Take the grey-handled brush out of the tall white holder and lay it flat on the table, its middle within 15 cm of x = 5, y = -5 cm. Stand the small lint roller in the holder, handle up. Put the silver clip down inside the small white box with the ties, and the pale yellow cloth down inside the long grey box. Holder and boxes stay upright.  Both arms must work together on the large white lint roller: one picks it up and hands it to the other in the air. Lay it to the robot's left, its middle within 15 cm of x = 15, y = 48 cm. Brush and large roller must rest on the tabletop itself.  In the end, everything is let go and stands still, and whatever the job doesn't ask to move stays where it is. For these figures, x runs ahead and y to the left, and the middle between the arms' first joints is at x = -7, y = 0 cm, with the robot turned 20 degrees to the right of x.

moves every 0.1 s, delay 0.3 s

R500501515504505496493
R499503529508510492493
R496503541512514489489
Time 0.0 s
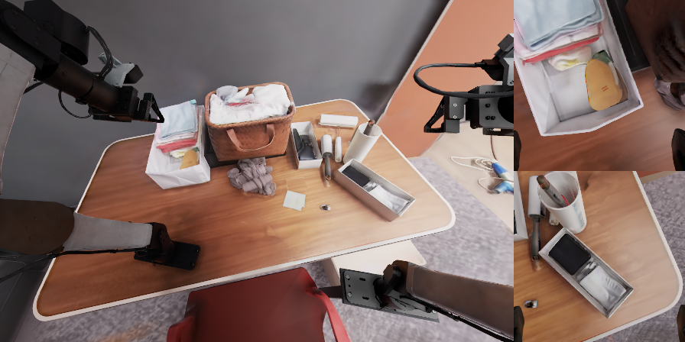C554 R593567321509587549598500482098 L416569350507588546599499486098

R497498545517517487493
R499494545521521487490
R499492544523523487493
R496493542525523488489
R493494541526523488493
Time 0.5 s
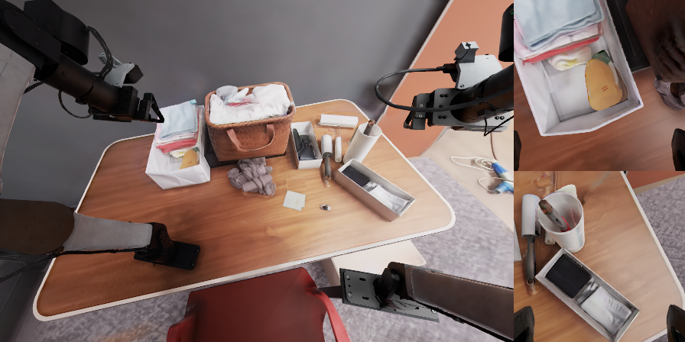C554 R588572332520582553597492476083 L416569350507588546599499486098

R491499537525523489490
R490501535525524489493
R489505529526524490490
R489507523526524490493
R496500514521519493500
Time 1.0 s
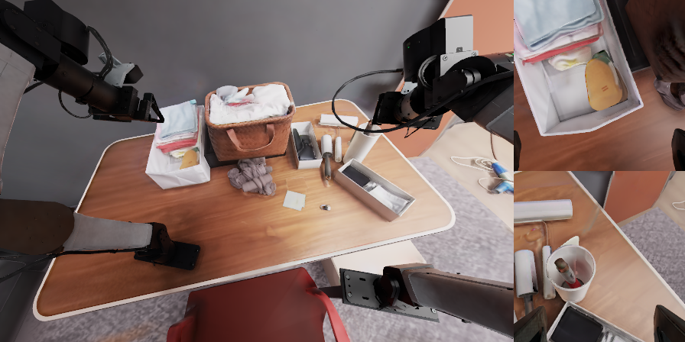C554 R581576346542565564589486456067 L416569350507588546599499486098

R497499510521518493493
R498499506520517494494
R494505504518515493500
R496503503513511495500
R499501500512510496493
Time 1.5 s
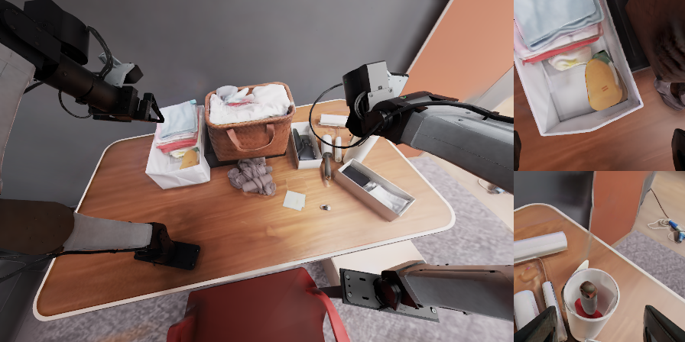C554 R575582354560545565577488437054 L416569350507588546599499486098

R500499498512510496493
R498503498510509496500
R497506498508508496500
R498505497507507496500
R498503496507507496500
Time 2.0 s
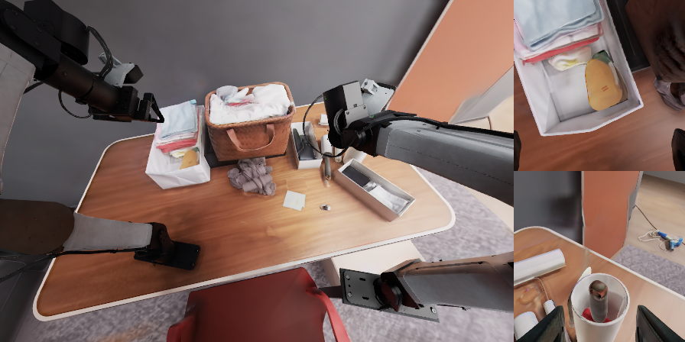C554 R573586355569534564570494429046 L416569350507588546599499486098

R498504496507507496500
R498503497506506496500
R500502497504505497500
R501499497503504497500
R501498497502503497500
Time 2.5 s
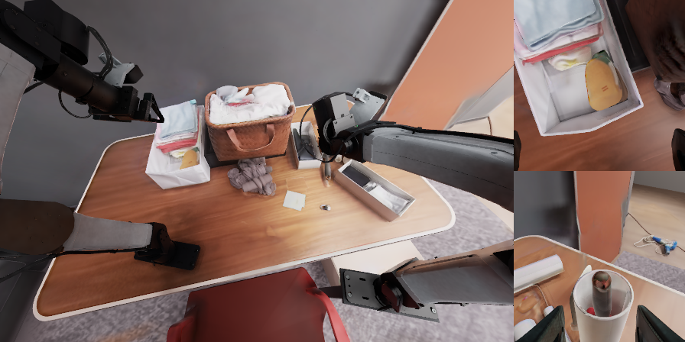C554 R571588355573528562566496425046 L416569350507588546599499486098

R500499497501503497500
R500500497501502497500
R500500498
hold
hold
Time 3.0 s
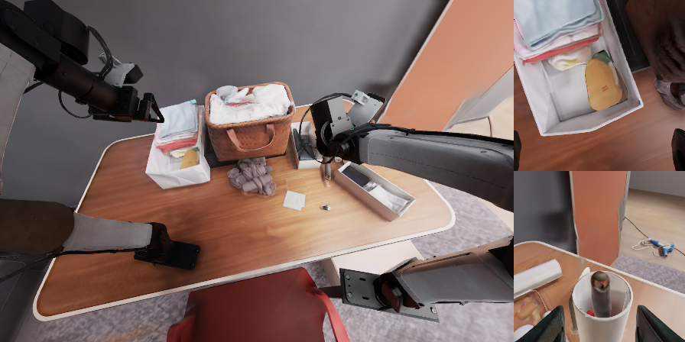C554 R571589354575525561564498423046 L416569350507588546599499486098

hold
hold
hold
R509508509
R517514515
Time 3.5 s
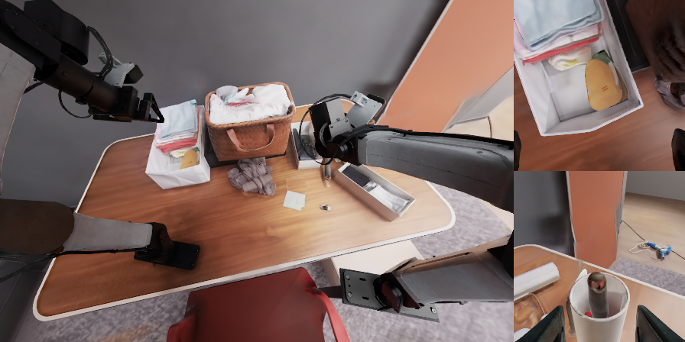C554 R571589354576523560562498422046 L416569350507588546599499486098

R522519519
R517512517
R512506517501497501500
R509504516502497502500
R511506515501497502500
R512507513
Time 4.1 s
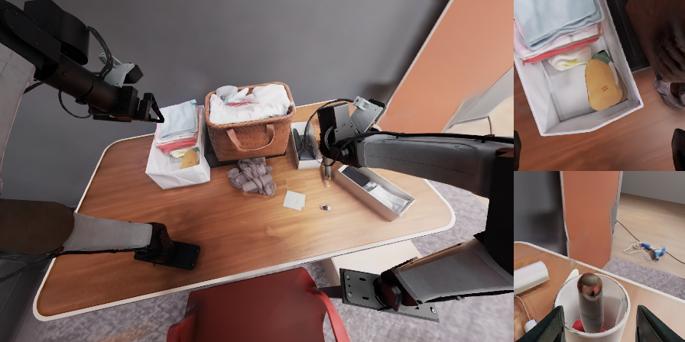C554 R577594357578522558561495421046 L416569350507588546599499486098

R510506512501498502500
R507505511501497502500
R507505510501498502500
R508505509
R508505509
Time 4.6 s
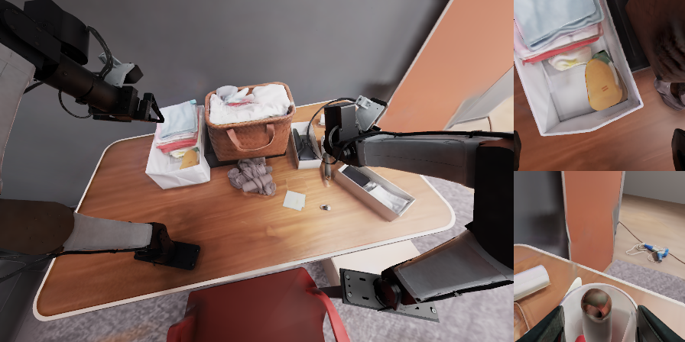C554 R580596361578522559561495421046 L416569350507588546599499486098

R506504508
R504502506501498502500
R503501505501497502500
R503501504
R503501504
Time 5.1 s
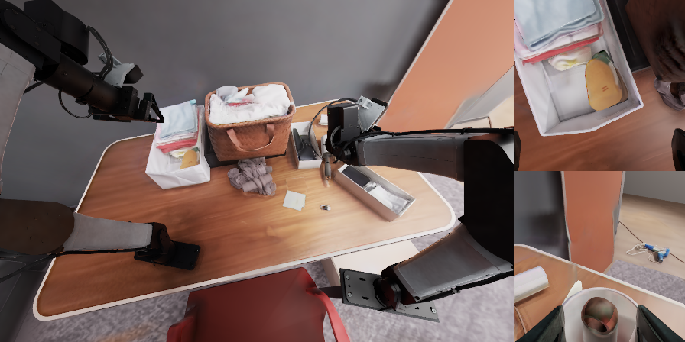C554 R582598363578522559561495421046 L416569350507588546599499486098

R503500503
R502500503
hold
hold
hold
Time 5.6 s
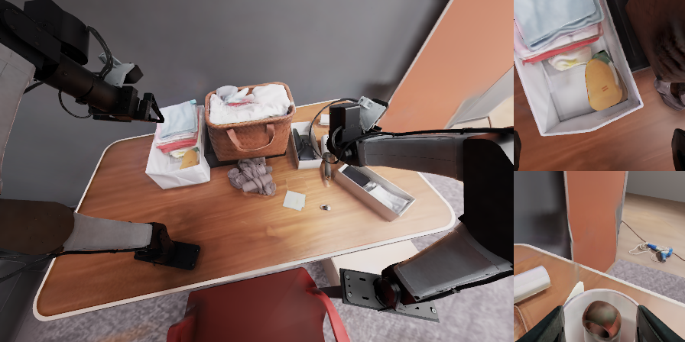C554 R583598364577522560563496422046 L416569350507588546599499486098

hold
hold
hold
hold
hold
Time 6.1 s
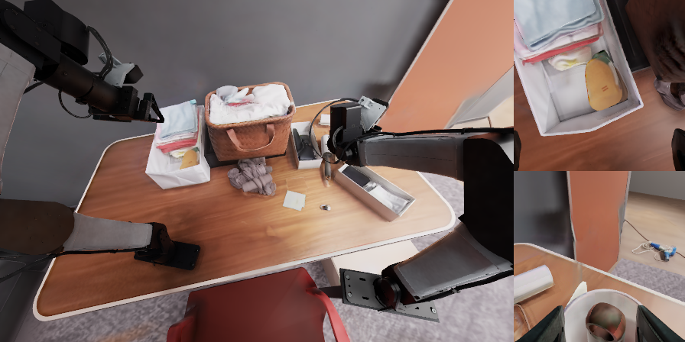C554 R583599365576523561564497423046 L416569350507588546599499486098

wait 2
R500499499500501499460
R500499499500501499460
R500499499500501500475
R500499499500501500482
R500498499500501500482
R500498499500501499482
R500488499
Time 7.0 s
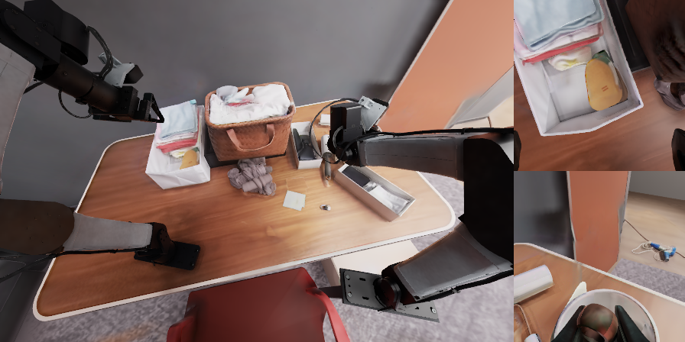C554 R583599365576523561564497423018 L416569350507588546599499486098

R499477499499500499490
R498464500
R498453500
R499446500
R500447498
R500449497
R500451497
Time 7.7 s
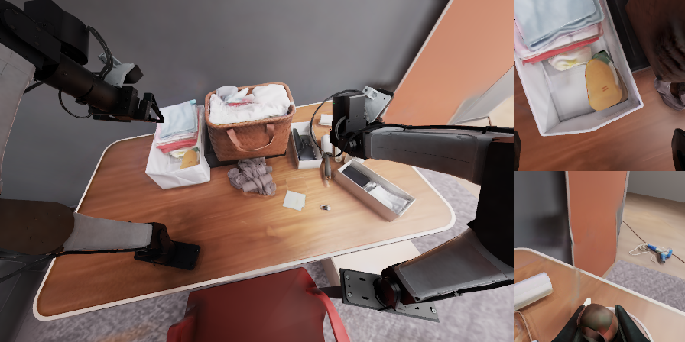C554 R583590365576523560563496422018 L416569350507588546599499486098

R500451497
R500450496
R500450495
R500449495
R500449494
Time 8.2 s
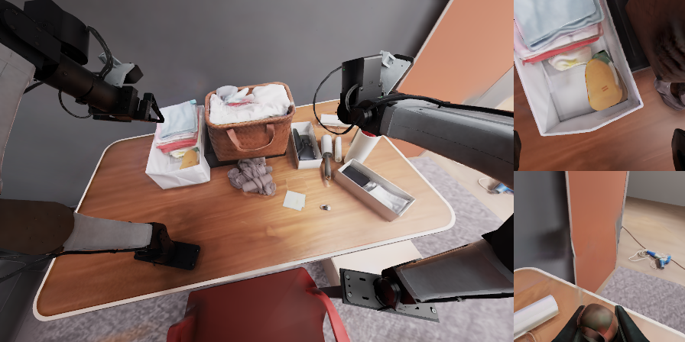C554 R583572366576523560563496422018 L416569350507588546599499486098

R500450494
R500454495497500500490
R499459497495500499490
R495469496494498503490
R491478493494496506490
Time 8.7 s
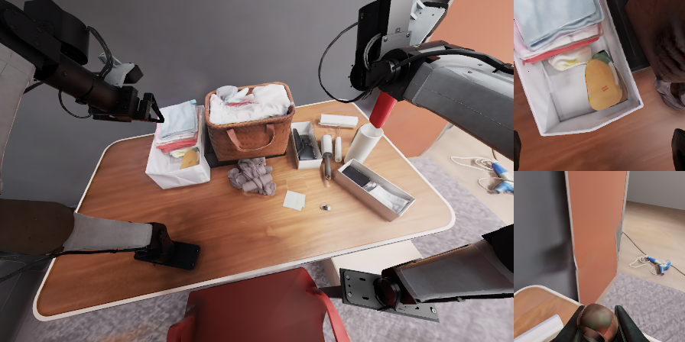C554 R583550365576521561563499422018 L416569350507588546599499486098

R486504484492494512490
R481526479491492516490
R479539480490491516490
R480541476491492518490
R481537473494494520490
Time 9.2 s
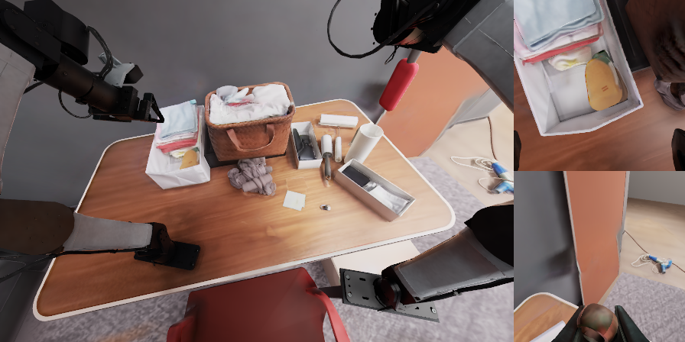C554 R583535362575524561563502422018 L416569350507588546599499486098

R481534472495495520490
R479536472495496520490
R478538473494497521490
R478538475493498520490
R478538475493499521490
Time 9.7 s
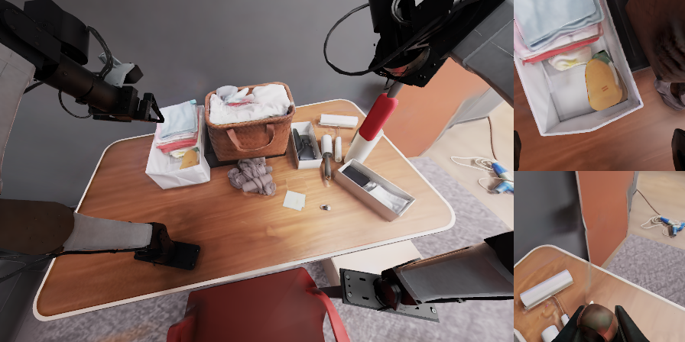C554 R577551352563547561568505427018 L416569350507588546599499486098

R477538474492500521490
R478537473492500520490
R476536473492500520490
R475537473492501520490
R475535475492501520490
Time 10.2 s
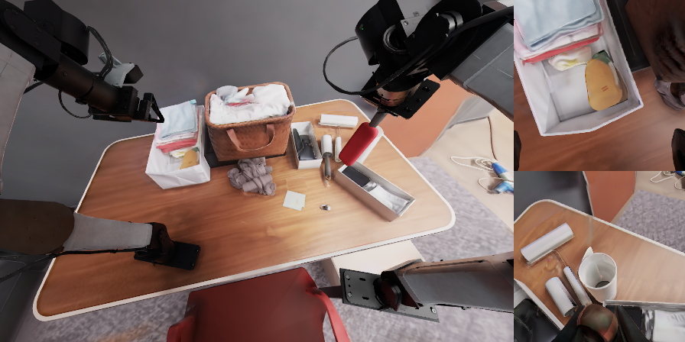C554 R571564344552564557567511426018 L416569350507588546599499486098

R474535475491502520490
R473535474491502520490
R473534475491502519490
R471534474490503519490
R469533475490503520490
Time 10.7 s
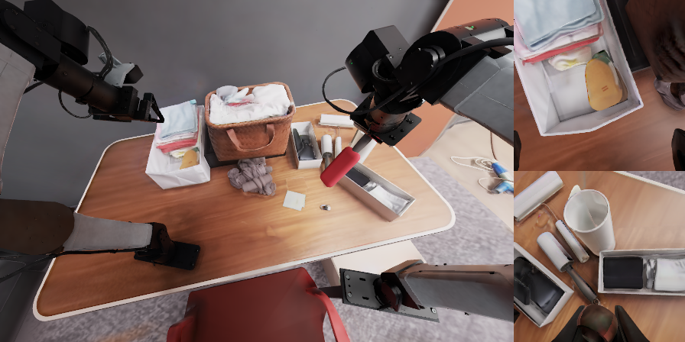C554 R564579334537580547562517423018 L416569350507588546599499486098

R470532476490503519490
R469532475490503519490
R467531476490504520490
R467529477490504519490
R466529477490504520490
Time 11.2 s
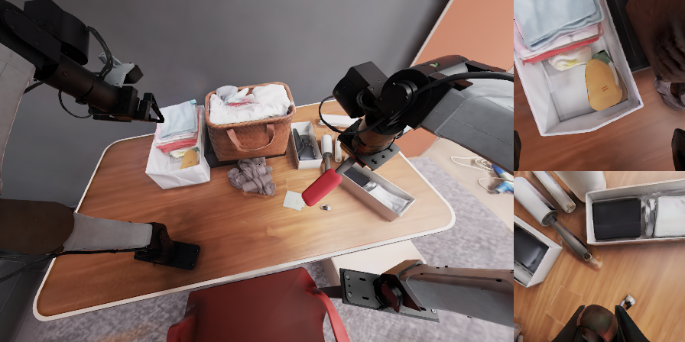C554 R555593325522591535555518418018 L416569350507588546599499486098

R464529477490504520490
R465528476490503519490
R463526476489503519490
R463526475489504520490
R464525475489504519490
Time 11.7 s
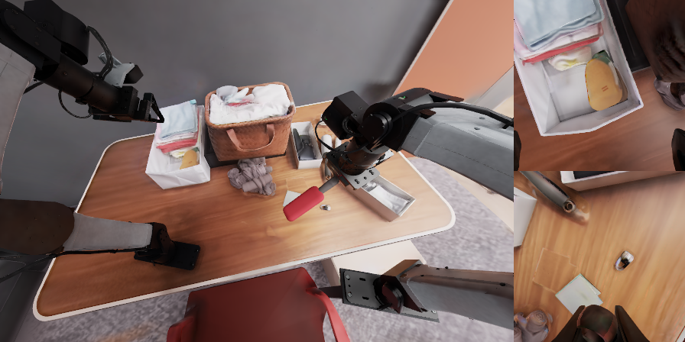C554 R546605317506597522548517414018 L416569350507588546599499486098

R464525472488504519490
R463524472488504519490
R463522472488503519490
R466526475488503518490
R469530477489503516490
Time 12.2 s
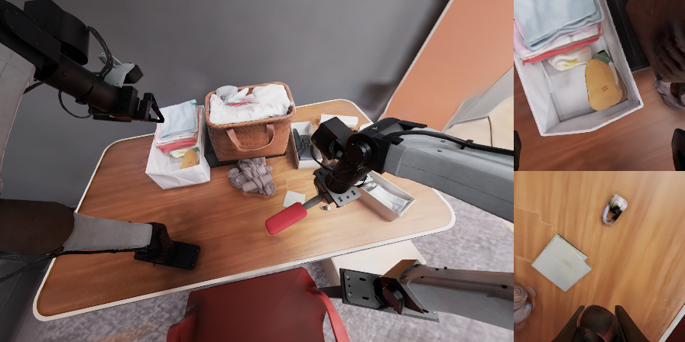C554 R535617309489599510541514410018 L416569350507588546599499486098

R472532479490502514490
R477525484492501511490
R481523490494501509490
R486521493495501507490
R489523492495500506490
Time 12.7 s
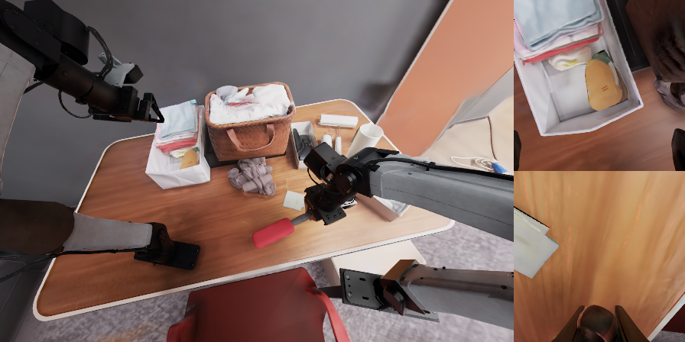C554 R527629300475597500536509407018 L416569350507588546599499486098

R490520491495500505490
R491516492496499505490
R491513493496499504490
R492512492495499504490
R493511491495499503490
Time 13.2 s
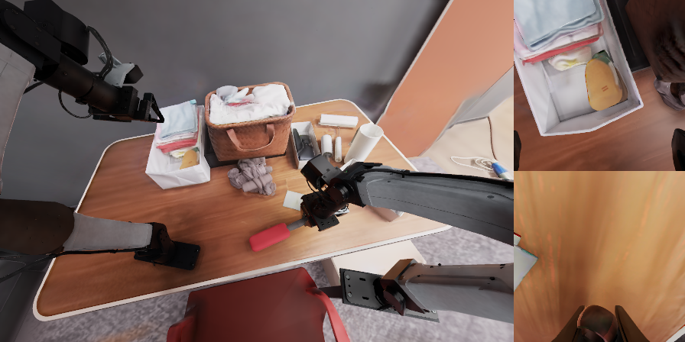C554 R525637299471596498534508406018 L416569350507588546599499486098

R494511489495499503490
R494511489495499503490
R494509489494499503490
R494507489494499502490
R495504490495499502490
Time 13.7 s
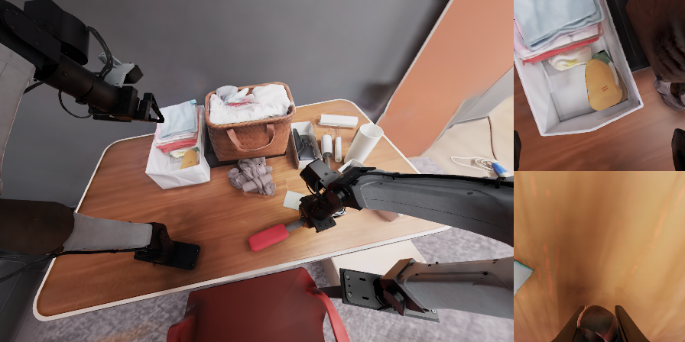C554 R524641300470595499534510406018 L416569350507588546599499486098

R495503489495499502490
R496503489494499502490
R497503489494499502490
R498503490495499501490
R499502492496499501490
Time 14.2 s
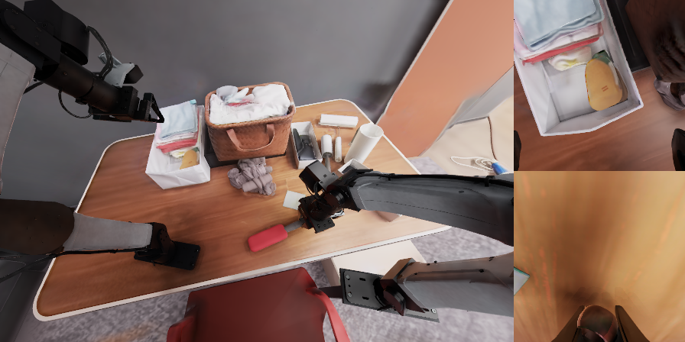C554 R523643300469595499534510406018 L416569350507588546599499486098

R500501494
R501501496
R501501498
hold
hold
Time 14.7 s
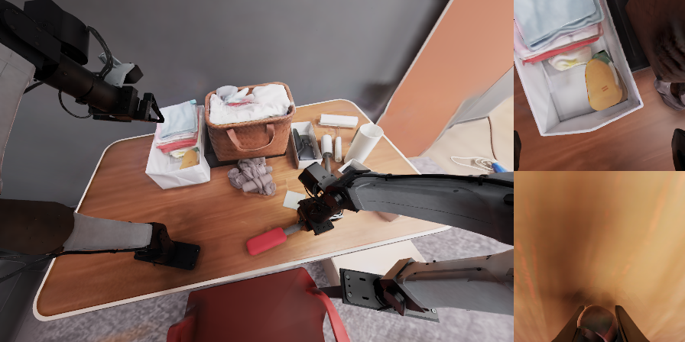C554 R522643297467594495534507406018 L416569350507588546599499486098

hold
hold
R500499501501500500524
R500499501501500500524
R500499501501500500519
hold
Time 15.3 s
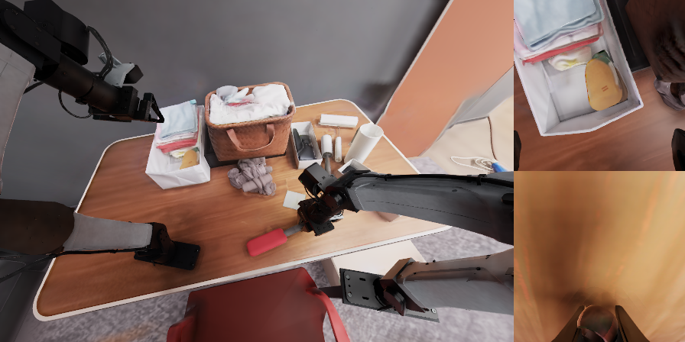C554 R523643297467594494534506406020 L416569350507588546599499486098

hold
hold
R507482502501498500500
R513464504502496499500
R513459505505488500500
R511464507508481500500
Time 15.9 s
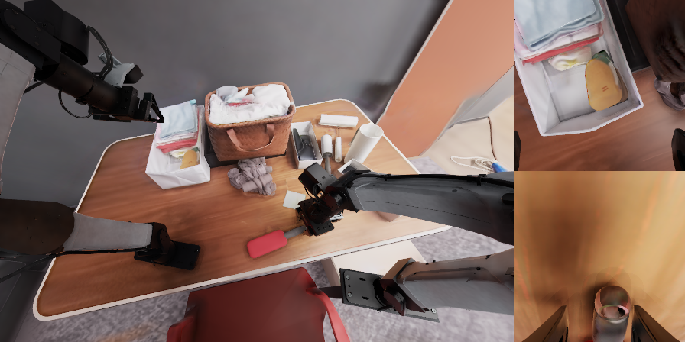C554 R523643297467594493535505406041 L416569350507588546599499486098

R510480501508475498507
R509489499507473497507
R507490502509472498507
R505489507511472499500
R504490510512472499505
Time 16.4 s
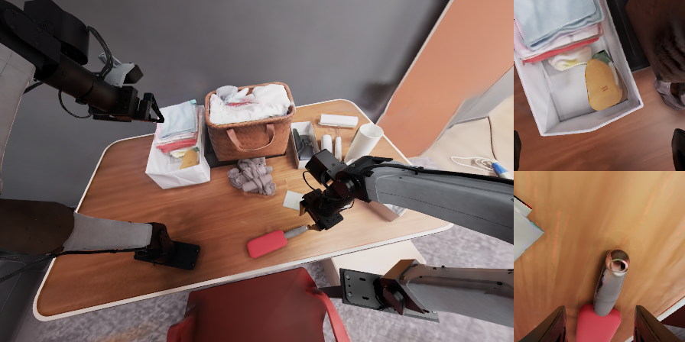C554 R525633298468594494550512414045 L416569350507588546599499486098

R504490512512472499500
R504491513513472499505
R504492513512472499500
R504494513512472499505
R503493514512472499500
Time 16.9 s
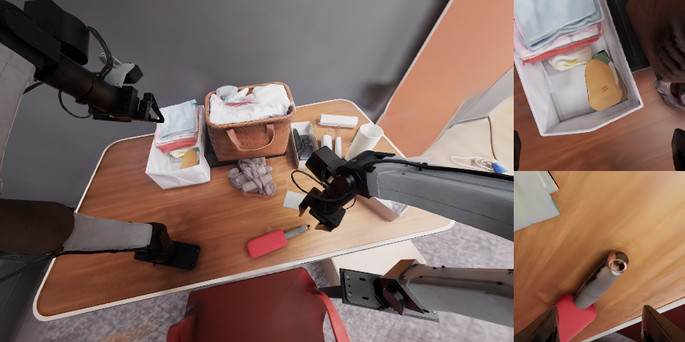C554 R526630298470595493575519437054 L416569350507588546599499486098

R503495515512472499500
R503495516512472498500
R503496516512472498506
R502495517512472498506
R502495517512472498506
